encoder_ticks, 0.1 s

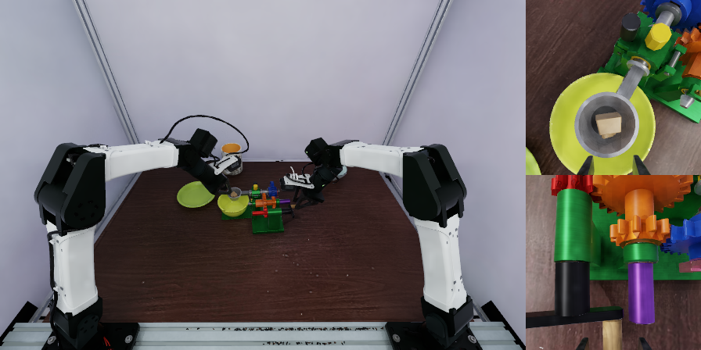R joints 28 121 98 -52 -28 -64, 373 -117 96, -2 51 -86, 100 8 2, 32. L joints -29 114 91 -38 17 21, 408 124 127, 27 -47 -84, -81 -58 6, 26. Camera -171 6 665, 77 -1 -63, 0 -100 1
2372,3426,3162,1456,1731,1318,32,1719,3341,3083,1614,2239,2284,26

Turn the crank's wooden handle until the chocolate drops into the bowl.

2378,3451,3163,1462,1734,1323,32,1841,3258,2925,1871,2526,2594,25
